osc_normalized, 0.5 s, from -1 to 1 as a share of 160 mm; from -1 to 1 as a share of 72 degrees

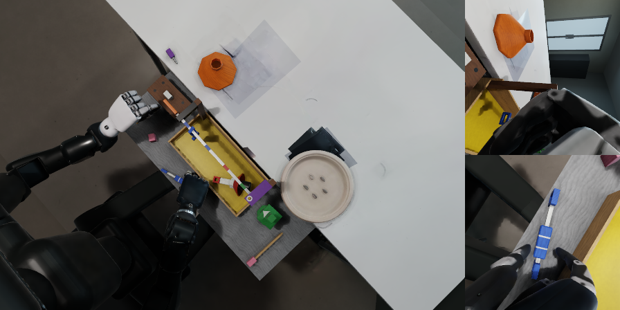R 328 52 -30, -13 35 -93, 80 60 11, 33, tips -11 83 179, -16 135 188, -23 87 125, -40 84 125, -57 84 116. L 420 240 145, 91 -35 -22, 20 -10 97, 0, tips 21 106 166, 22 136 171, 26 104 118, 46 107 114, 62 108 107. Camera 437 -63 1102, 6 8 -100, 80 -61 0

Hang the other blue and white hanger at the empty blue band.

[-0.021, 0.035, -0.071, 0.005, 0.003, 0.004, 0.42, -0.003, -0.006, 0.001, 0.000, 0.000, 0.000, 0.000, 0.000, 0.000, 0.000, 0.000, 0.000, 0.000, 0.000, 0.000, 0.000, 0.000, 0.000, 0.000, 0.000, 0.000, 1.00, 0.000, 0.000, 0.000, 0.000, 0.000, 0.000, 0.000, 0.000, 0.000, 0.000, 0.000, 0.000, 0.000, 0.000, 0.000]
